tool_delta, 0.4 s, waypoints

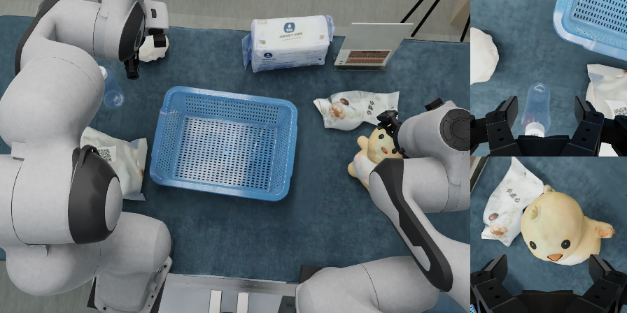R 360 1067 350, -1 97 25, 55 22 -81, 85. L -238 1054 547, -10 99 -4, 14 -3 -99, 60. Camera 1288, 0 96 29, 100 0 0

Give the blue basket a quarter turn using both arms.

R491481461499496493501 L560501498496481508501
